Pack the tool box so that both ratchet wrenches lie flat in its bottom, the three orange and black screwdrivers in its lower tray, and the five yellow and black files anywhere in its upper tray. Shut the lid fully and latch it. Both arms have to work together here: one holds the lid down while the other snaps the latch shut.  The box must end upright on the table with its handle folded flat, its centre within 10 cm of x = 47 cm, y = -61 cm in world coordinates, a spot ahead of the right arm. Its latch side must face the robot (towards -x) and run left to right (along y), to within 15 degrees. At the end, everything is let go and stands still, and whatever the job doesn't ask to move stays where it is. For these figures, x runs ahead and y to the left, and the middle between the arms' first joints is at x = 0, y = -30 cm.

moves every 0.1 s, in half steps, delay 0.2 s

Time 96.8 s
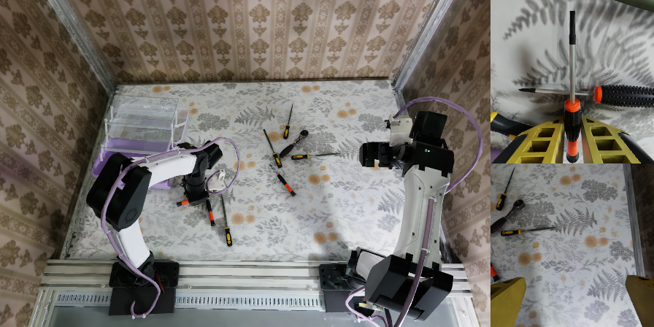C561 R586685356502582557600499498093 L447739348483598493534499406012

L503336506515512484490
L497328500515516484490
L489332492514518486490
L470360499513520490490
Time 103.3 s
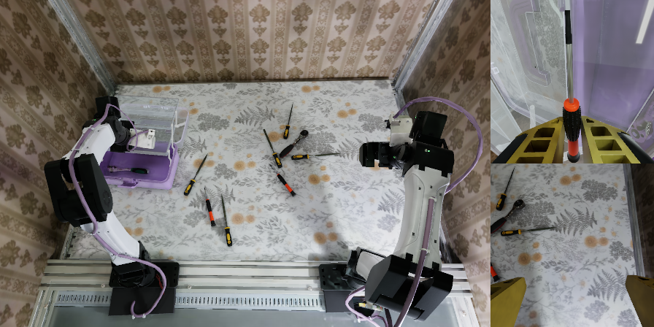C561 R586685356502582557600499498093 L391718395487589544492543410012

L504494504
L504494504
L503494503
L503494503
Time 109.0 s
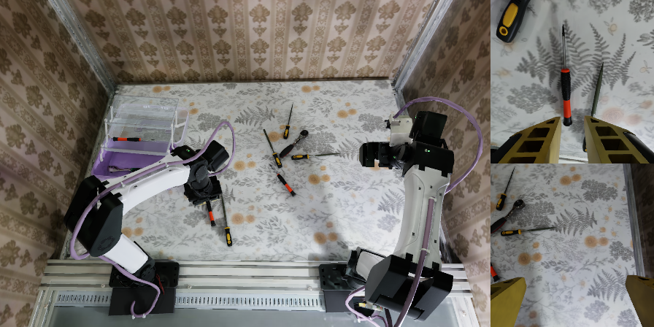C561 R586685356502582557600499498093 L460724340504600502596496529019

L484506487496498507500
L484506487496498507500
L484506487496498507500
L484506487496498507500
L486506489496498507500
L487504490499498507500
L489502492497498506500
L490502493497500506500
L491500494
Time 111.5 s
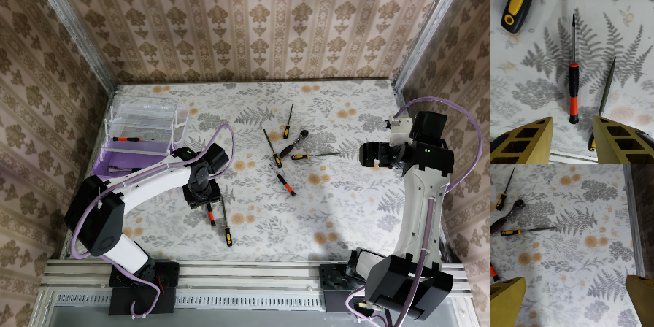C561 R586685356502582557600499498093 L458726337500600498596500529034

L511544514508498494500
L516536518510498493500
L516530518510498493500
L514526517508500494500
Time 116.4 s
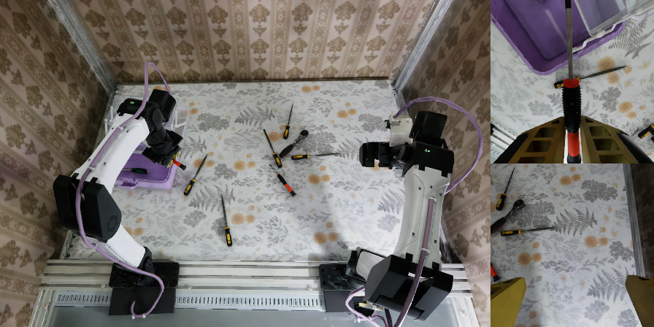C561 R586685356502582557600499498093 L434701364503600507554492584011

L449478543504472496490
L438476560504466496490
L449480543504472496490
L452480543504472496490
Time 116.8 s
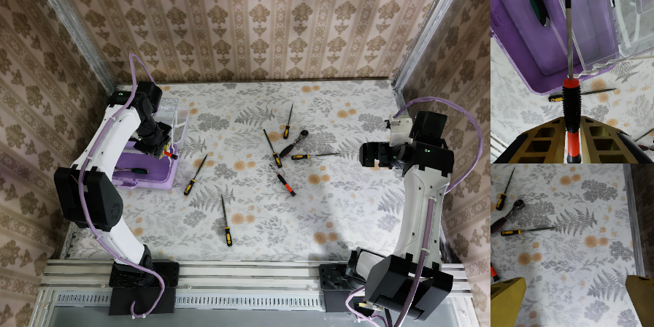C561 R586685356502582557600499498093 L426701372502600508543492590011

L451480544504470496490
L440478558506466494490
L435496557504464496490
L439510550503466494490
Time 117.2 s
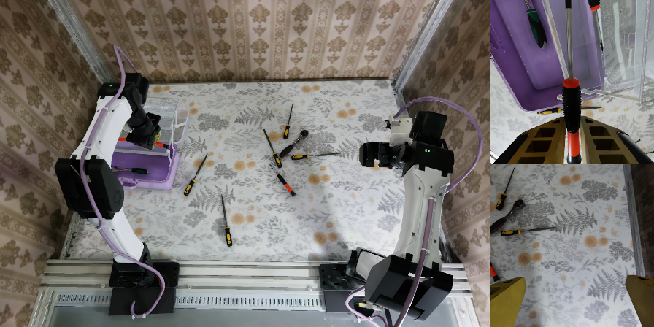C561 R586685356502582557600499498093 L418701380501599510529490595011

L461532534503476494490
L476542527504484496490
L489536523507490496490
L494538517507492496490
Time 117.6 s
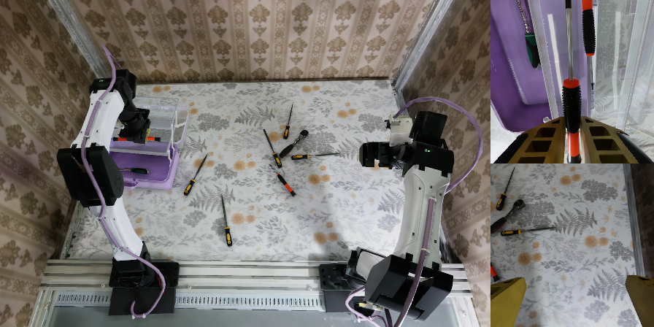C561 R586685356502582557600499498093 L410706387500600509515491598011

L494534517507494496490
L494528514507494496490
L494520517507496496490
L494516514506496497490
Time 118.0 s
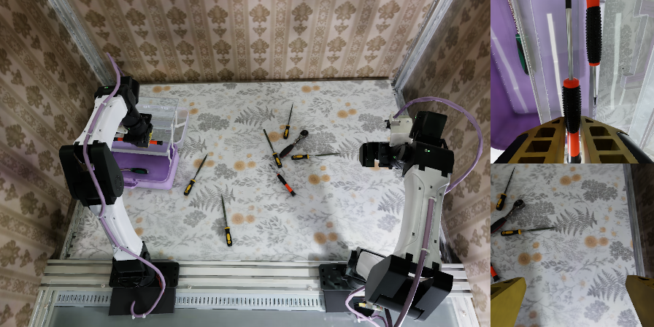C561 R586685356502582557600499498093 L409713388500600510513491599011

L494514511504496496490
L494512509504496496490
L496512507504496496490
L496514507504496496490
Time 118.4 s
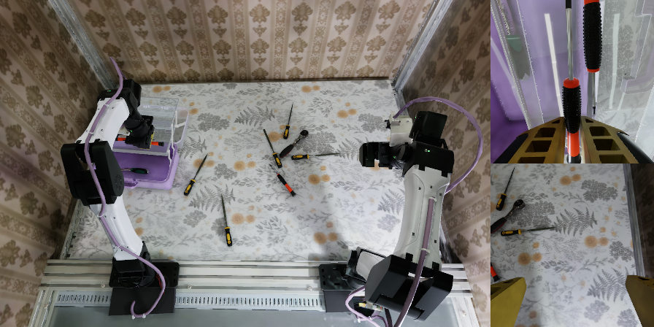C561 R586685356502582557600499498093 L409716389500599511513489599011

L496510507504496496490
L496504507503496497490
L496498507503496497490
L494496506
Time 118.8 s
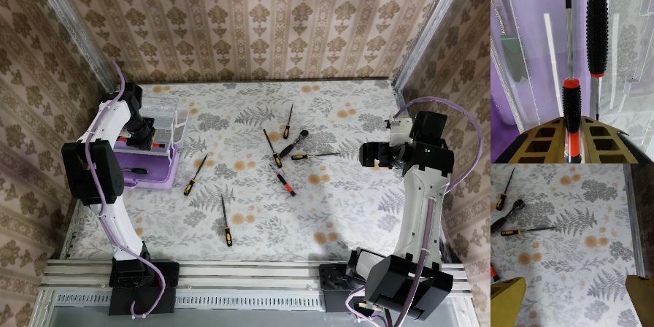C561 R586685356502582557600499498093 L409719389500599511513489599011

L494496506
L494494506
L494494506
L496494504
L496494504
L496494504
L494494506
L494494506
L496494504
L496494504
L496494504
L496494504
L496494504
L496494504
L497494506
L499494504
L501494504
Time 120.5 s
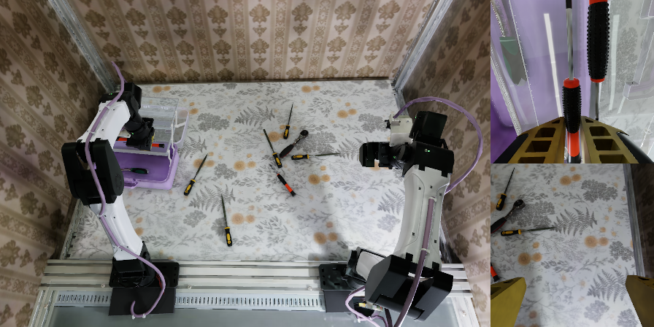C561 R586685356502582557600499498093 L409719389500599511511489599011

L501494504
L501494504
L501494504
L501494504
L501494504
L501496504501500499514
L501496504501500499507
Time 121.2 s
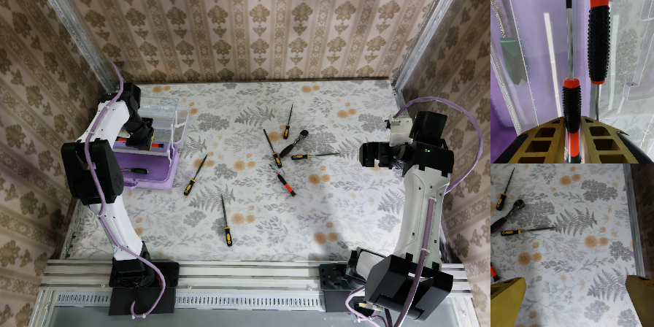C561 R586685356502582557600499498093 L408719389501599511511489599011

L501498501501500499505
hold
hold
hold
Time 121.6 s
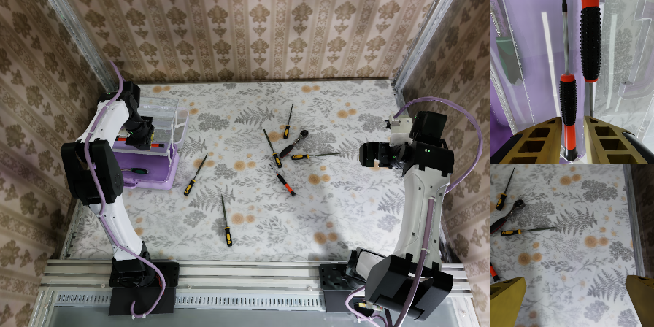C561 R586685356502582557600499498093 L409719390501599513511487599018

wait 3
L499490496
L500480494
L499450493501500501500
L500420492504502501500
L501390487506502500500
L503372480507502501500
L522382469504506501500
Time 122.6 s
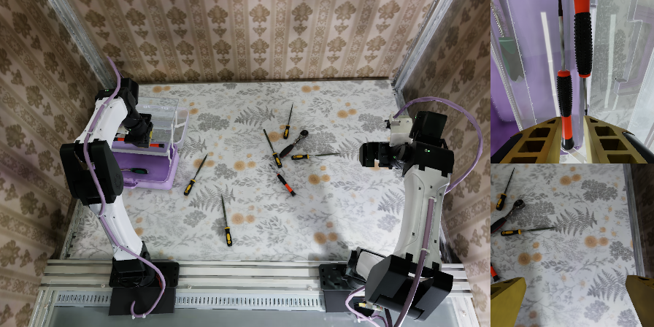C561 R586685356502582557600499498093 L408714391502599514511486598018

L541398459503510500500
L568440451499516501500
L590470451497520500500
L593486457497522500500
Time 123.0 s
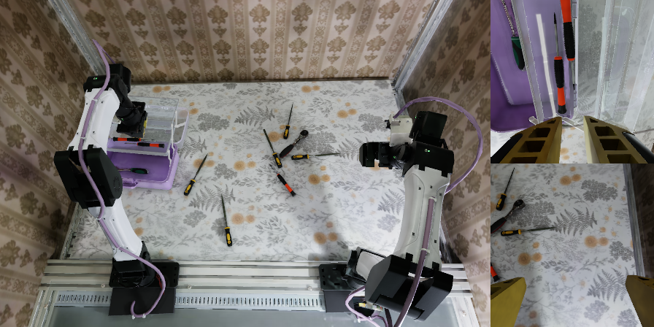C561 R586685356502582557600499498093 L410700390502598518512482598018

L589500456497520500500
L583504461499518501500
L587506466501518501500
L565496480507514501500
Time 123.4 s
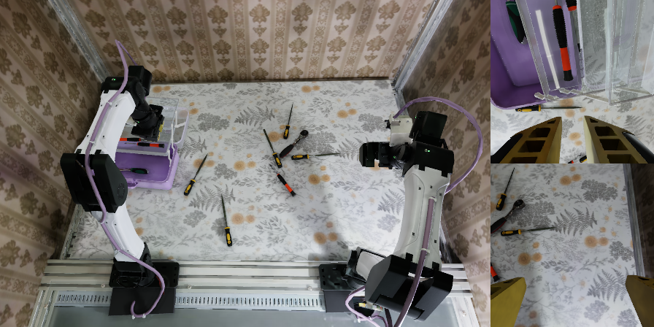C561 R586685356502582557600499498093 L424700385504599514523485596018

L565494483508514500500
L568496483508514500500
L583500478508518500500
L566496481508516500500
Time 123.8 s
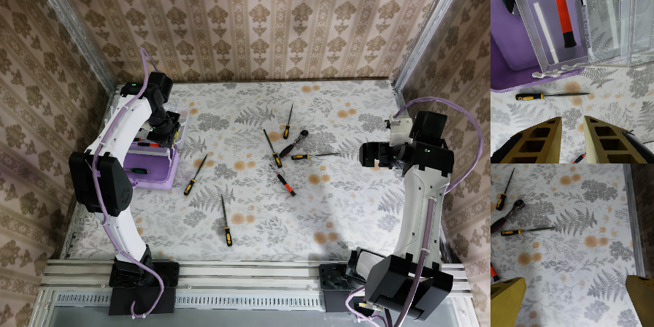C561 R586685356502582557600499498093 L435703382505599512531487594018

L564496481508514500500
L565498483508514500500
L580502478507518501500
L566500481507514501500
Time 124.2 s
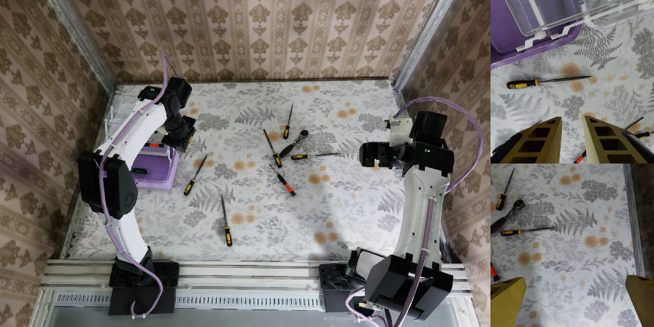C561 R586685356502582557600499498093 L446706379507599512539486591018

L564506481504514501500
L565514483504514501500
L578522478503516503500
L565522483501514504500
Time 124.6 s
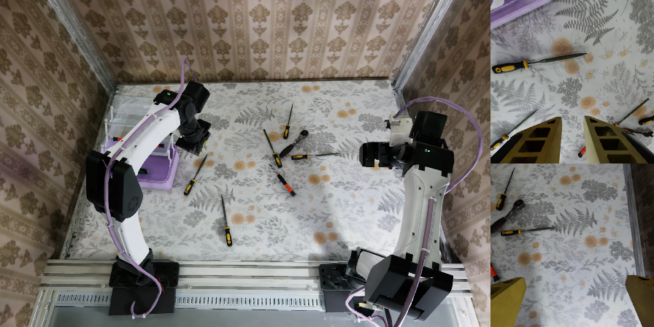C561 R586685356502582557600499498093 L457706376509599513546484587018

L564528484500514506500
L566526487500514506500
L582524485501518504500
L569514490506516503500
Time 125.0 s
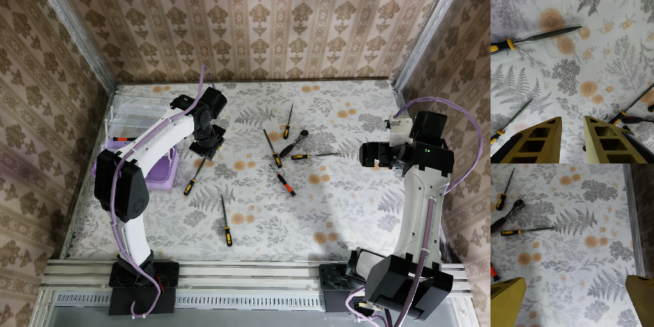C561 R586685356502582557600499498093 L467709373510599511553485583018

L569512493507514501500
L569512493507514501500
L586518490506518503500
L569514490506516503500
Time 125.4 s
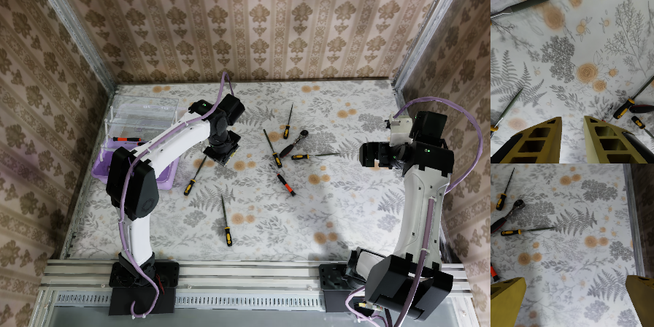C561 R586685356502582557600499498093 L477712370511599510560486579018

L569514490506516503500
L569514490506514503500
L585516488506518503500
L566516484503516506500
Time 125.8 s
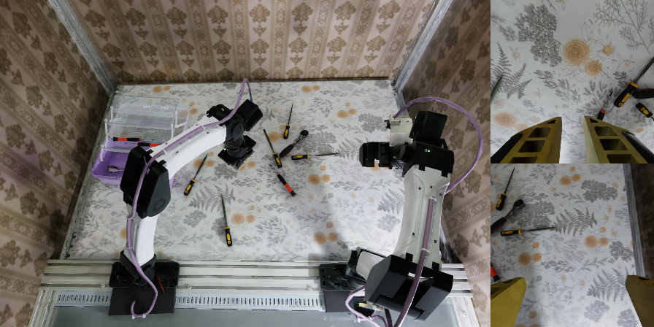C561 R586685356502582557600499498093 L488715368512599509566485573018

L564518481503516506500
L562518480501516507500
L572520476501518507500
L555520473500516508500
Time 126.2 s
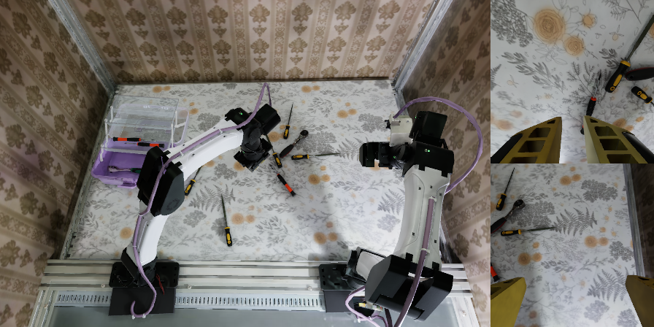C561 R586685356502582557600499498093 L500717366514599509572483568018

L545520471499514510500
L534516474499512510500
L535514481500512508500
L531516477499512510500
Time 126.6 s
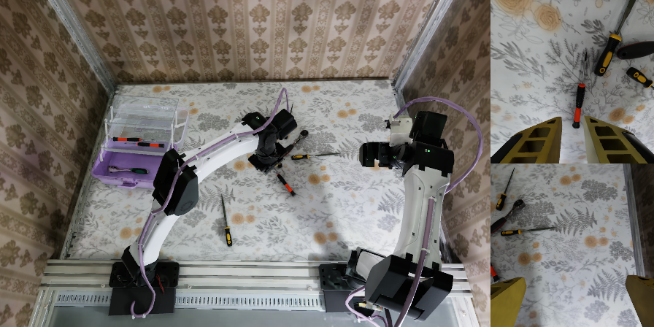C561 R586685356502582557600499498093 L511719364516598509576482562018

L525518474499512510500
L518516476499512510500
L513514476499510510500
L514512480499510510500
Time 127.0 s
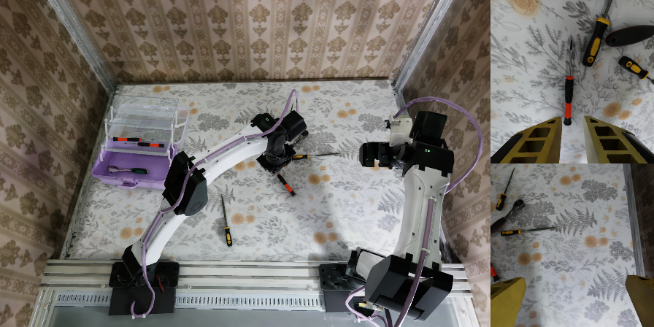C561 R586685356502582557600499498093 L516721364516598509578482560018

L514512480500510508500
L515514479500512508500
L510516479499510510500
L507514482499510510500
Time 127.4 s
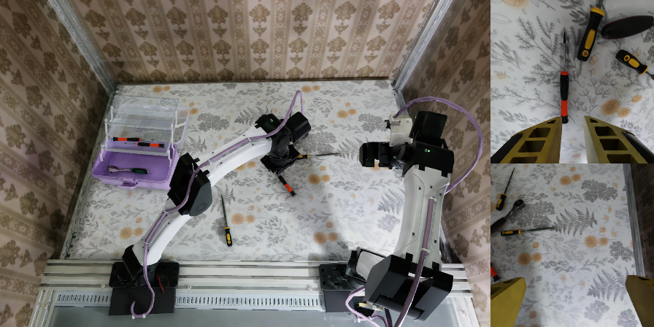C561 R586685356502582557600499498093 L519721363516598508579482558018

L501512482499508510500
L497510480499508510500
L498510482500508508500
L500510483500508508500
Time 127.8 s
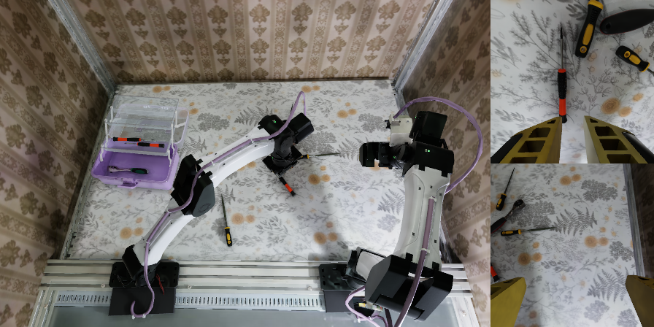C561 R586685356502582557600499498093 L520722363516598508580483558018

L500510483500508508500
L500508483500508508500
L500508483500508508500
L500510483501508507500
L500512483500508508500
L500512483500508508500
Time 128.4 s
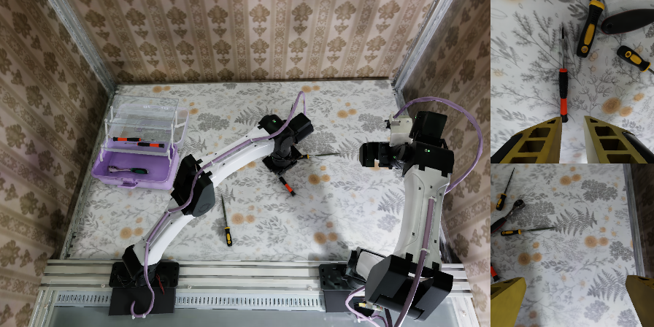C561 R586685356502582557600499498093 L520721363515599508580483558018

L500512483500508508500
L500512483500508508500
L500512483500508508500
L500510486501508507500
L499506493503506506500
L496500501
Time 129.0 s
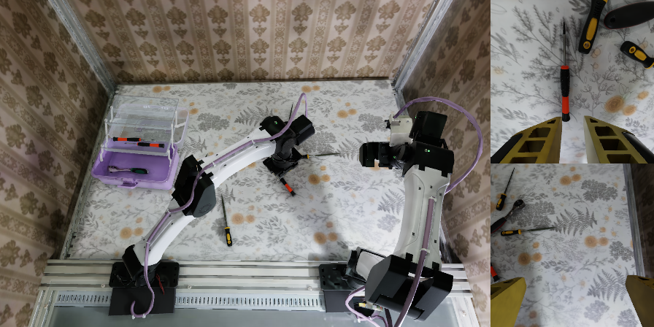C561 R586685356502582557600499498093 L521722361514599506581485556018

L493500507
L493500507
L494500506
L494500506
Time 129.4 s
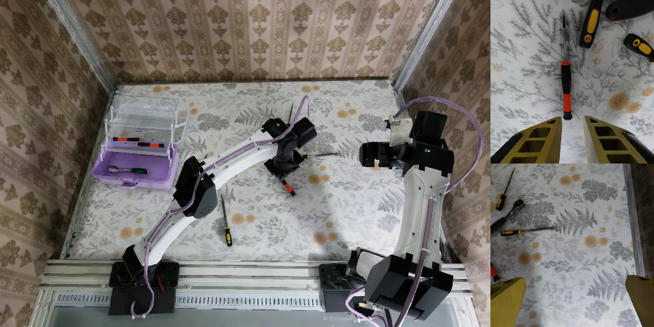C561 R586685356502582557600499498093 L521723360513599506582485555018

L494500506
L494500506
L494500506
L494500506
L496500504
L497500503
hold
L499510501500500500517
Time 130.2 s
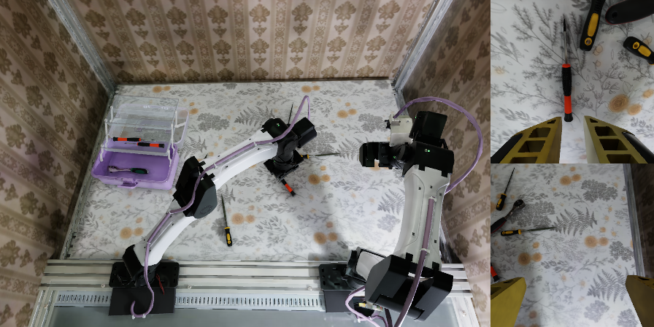C561 R586685356502582557600499498093 L521723360512599507583486554018

L500520500500500500517
L503542500500500500510
L506554500
L511552503
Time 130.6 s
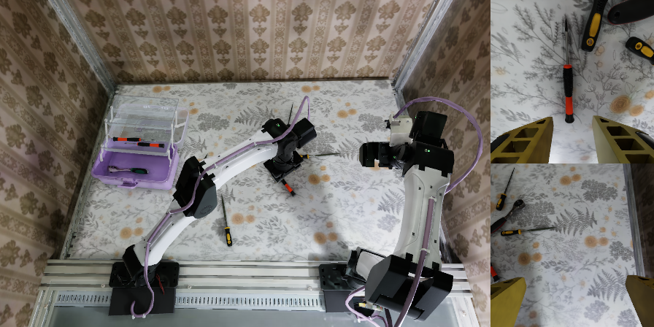C561 R586685356502582557600499498093 L520724360511599507583487554034

L516542507504500493500
L518534507504500493500
L516528507504500493500
L514526506503500494500
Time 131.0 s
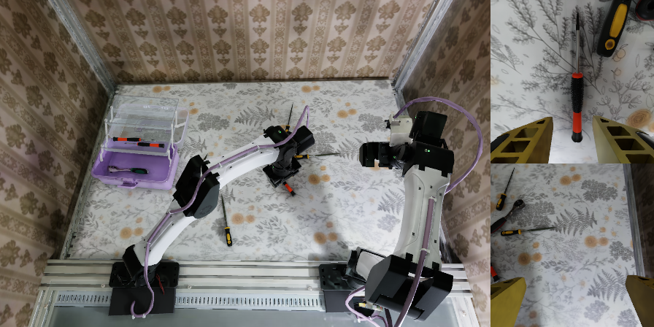C561 R586685356502582557600499498093 L519732359509599505583489555034

L510530501
L510526501
L507530501
L506530500
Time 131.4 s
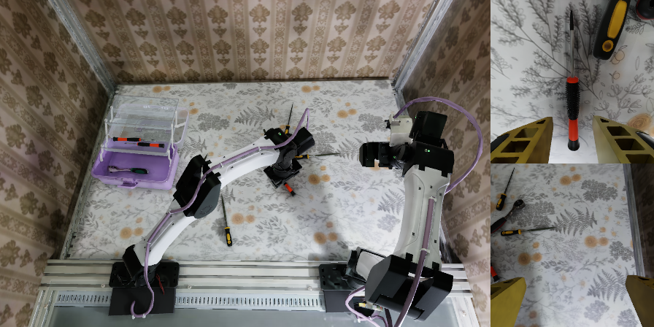C561 R586685356502582557600499498093 L520734360511599506583487554034

L506530500
L506524500
L507518501
L506516500
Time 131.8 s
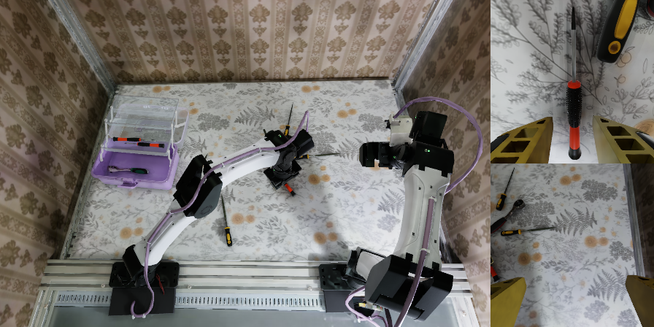C561 R586685356502582557600499498093 L520737360511599506583487555034

L504516499
L504516499
L504514499
L504514499
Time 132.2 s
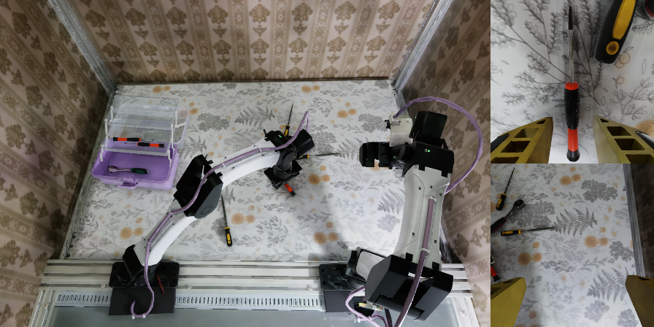C561 R586685356502582557600499498093 L521737360511599507583487554034

L504514499
L504514499
L504514499
L504514499
L503512497
L503508497
L504504499
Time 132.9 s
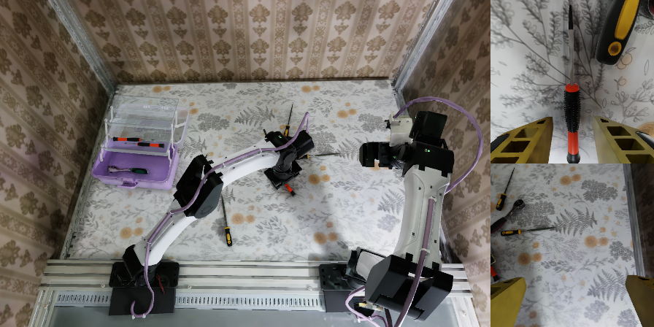C561 R586685356502582557600499498093 L521738360512599507583487554034

hold
hold
hold
L501500499501498499466
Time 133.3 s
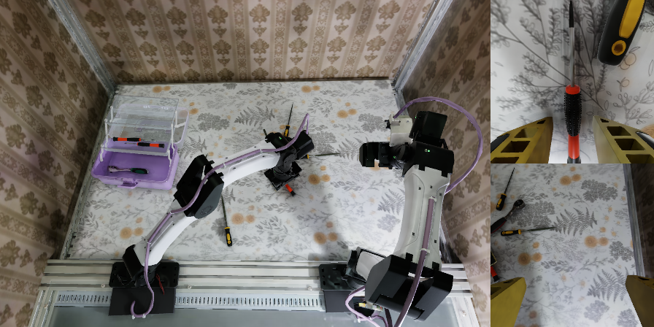C561 R586685356502582557600499498093 L521739360512599507583487554034

L501500499501500499466
L501500499500498500486
L499498499500498500490
L499498499500498500490
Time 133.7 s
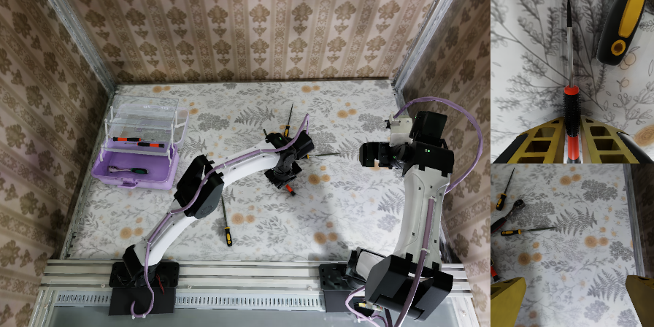C561 R586685356502582557600499498093 L521739360512599507583486554011

L501498499500498500490
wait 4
L500488500
L497478500
L479454504501494499490
L460432509501490496490
L425410519504482493490
L398386529506474489490
L400376544511470483490
L413378554515470479490
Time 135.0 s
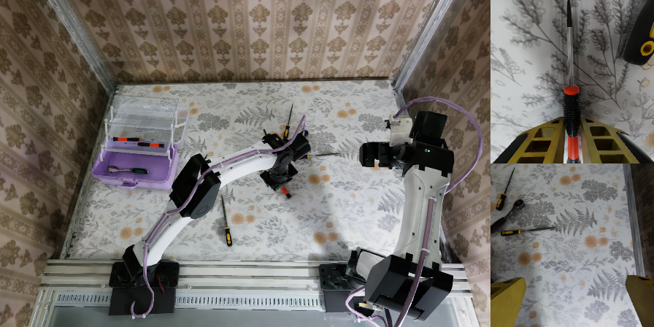C561 R586685356502582557600499498093 L515737358508600505582490556011

L424396546515474479490
L449426529510482484490
L448430527511482486490
L441426529511480486490
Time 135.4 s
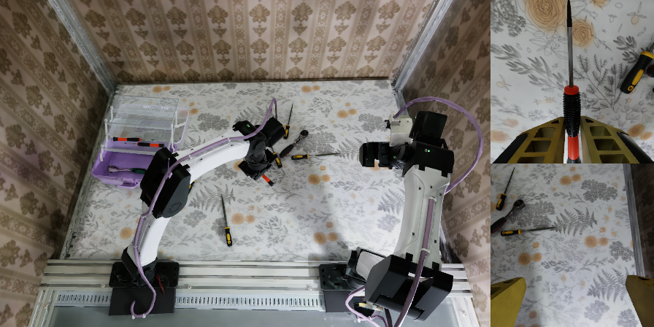C561 R586685356502582557600499498093 L500725363512599510574484566011

L422416530511476486490
L441418531513480484490
L439418530513480484490
L434424524513480487490
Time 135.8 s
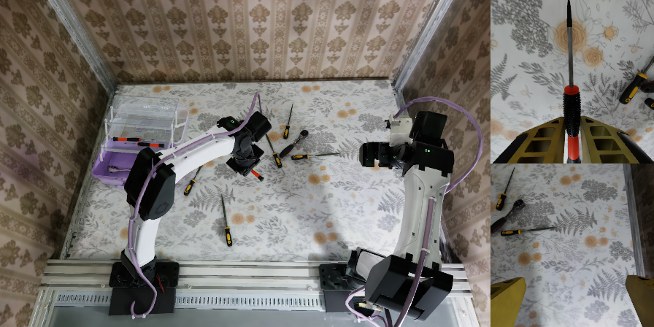C561 R586685356502582557600499498093 L491720365513598512568482571011

L421422523511478489490
L435428523511482489490
L434426522511482489490
L427430515510482490490
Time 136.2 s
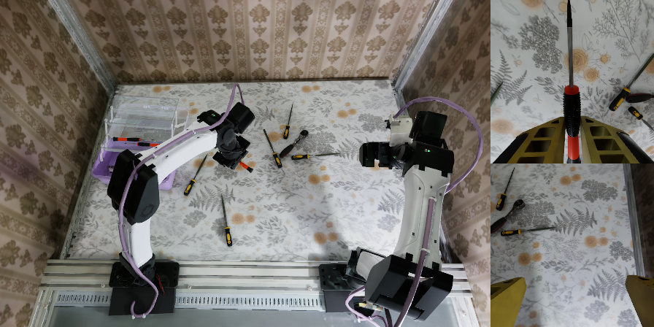C561 R586685356502582557600499498093 L483713369515597517561477576011

L412428515510480490490
L428434510508482491490
L427440509508484491490
L421448506508484491490
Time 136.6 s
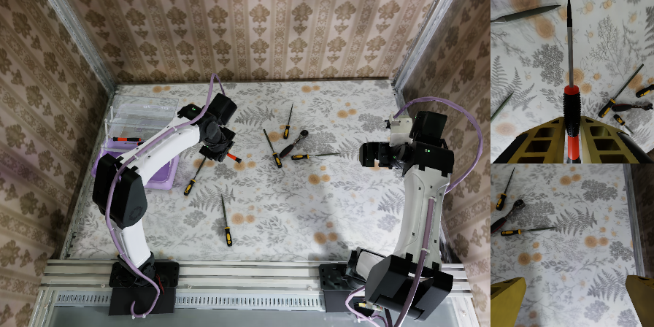C561 R586685356502582557600499498093 L473707373516596522552472581011

L405452508508482491490
L395452515511480491490
L403454516513484490490
L408462513514486491490
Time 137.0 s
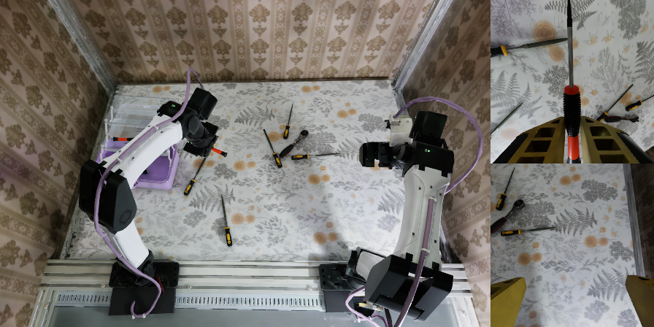C561 R586685356502582557600499498093 L461704375514596526543470585011

L436466510513492490490
L438464515515492490490
L435460520520492489490
L418462523520488489490
